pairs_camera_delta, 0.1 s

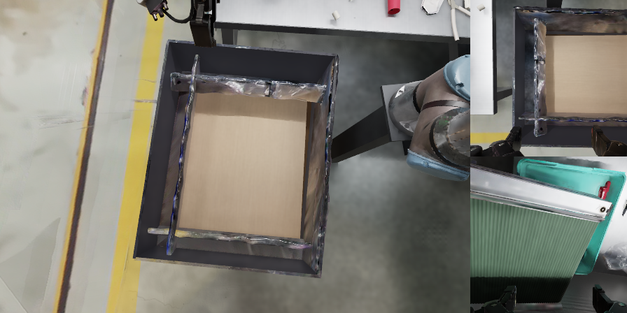R 973 -611 461, -5 -35 94, -99 11 -1, 88. L -43 -239 523, 2 15 99, -10 98 -14, 80. Camera 793, -1 -15 -99

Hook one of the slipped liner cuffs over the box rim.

L: position x=+25 y=-5 z=+66 rotation rx=+1.1 ry=+0.5 rz=+0.3 grip=-39
